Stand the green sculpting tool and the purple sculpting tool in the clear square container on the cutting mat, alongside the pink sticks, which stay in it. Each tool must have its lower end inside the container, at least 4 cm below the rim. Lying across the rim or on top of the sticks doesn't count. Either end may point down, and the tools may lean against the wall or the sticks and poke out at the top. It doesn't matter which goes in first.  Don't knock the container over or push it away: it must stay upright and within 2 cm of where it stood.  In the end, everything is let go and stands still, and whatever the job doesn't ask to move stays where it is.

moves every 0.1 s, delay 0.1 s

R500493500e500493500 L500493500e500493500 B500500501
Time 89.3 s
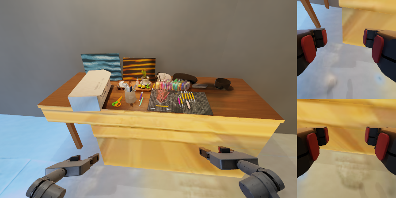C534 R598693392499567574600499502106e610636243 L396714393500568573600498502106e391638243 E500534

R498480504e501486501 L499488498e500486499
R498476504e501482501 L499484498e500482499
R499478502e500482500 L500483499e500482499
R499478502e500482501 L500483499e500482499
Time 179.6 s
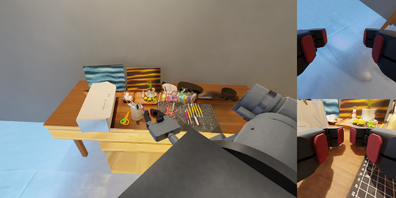C539 R502688442459521589591501541022e601622335 L318712279450568553572498569106e416636165 E457539

hold
R501501501
R501502501
R500502500
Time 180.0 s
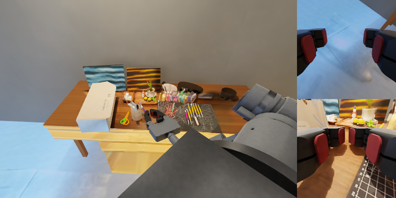C539 R502689442459521589591501541012e600622335 L318712279450568553572498569106e416636165 E457539

R499502500500500500505
R499502500500500500513
R500502500500500500511
hold
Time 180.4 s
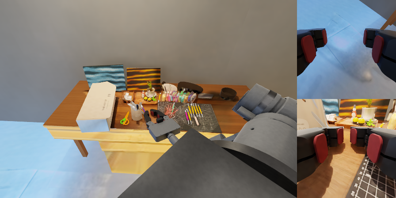C539 R502689442459521589591501541022e600622335 L318712279450568553572498569106e416636165 E457539

R500501499
R500501500
R500501500
R499501500500500500505
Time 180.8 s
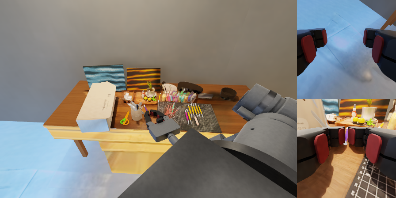C539 R502690442459521589591501541008e599622335 L318712279450568553572498569106e416636165 E457539

R499501500500500500513
R500500500500500500509
R500500500500500500509
R500500499500500500509
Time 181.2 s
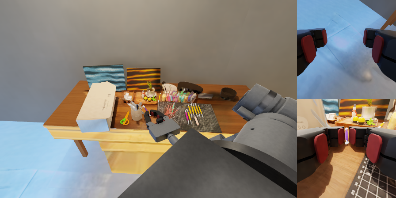C539 R502690442459521589591501541015e599623335 L318712279450568553572498569106e416636165 E457539

R499500499500500500510
R500500500500500500508
R500499500500500500510
hold
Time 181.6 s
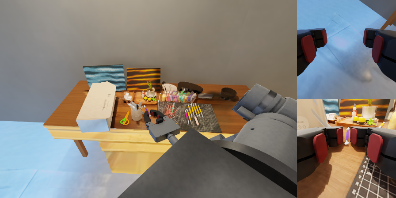C539 R502691442459521589591501541022e599623335 L318712279450568553572498569106e416636165 E457539

hold
hold
hold
hold
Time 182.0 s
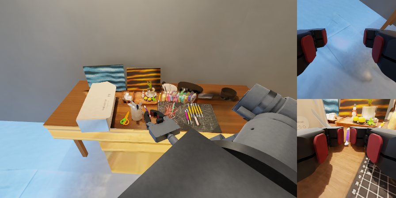C539 R502691442459521589591501541020e599623335 L318712279450568553572498569106e416636165 E457539

hold
hold
hold
hold
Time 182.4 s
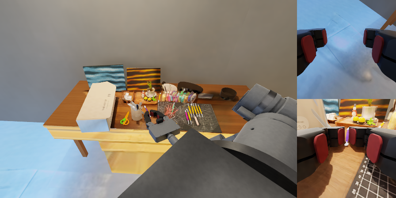C539 R502691442459521589591501541012e599623335 L318712279450568553572498569106e416636165 E457539

R500500500500500500505
R500500500500500500507
R500500500500500500513
R500500500500500500513
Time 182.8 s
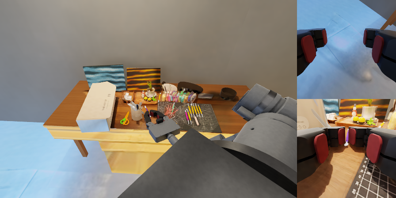C539 R502691442459521589591501541010e599623335 L318712279450568553572498569106e416636165 E457539

R500500500500500500513
R500500500500500500507
R500500500500500500509
R500500500500500500509
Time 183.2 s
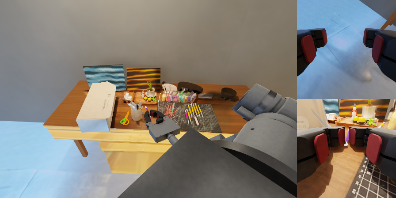C539 R502691442459521589591501541014e599623335 L318712279450568553572498569106e416636165 E457539

R500500500500500500509
R500500500500500500510
R500500500500500500509
R500499500500500500510
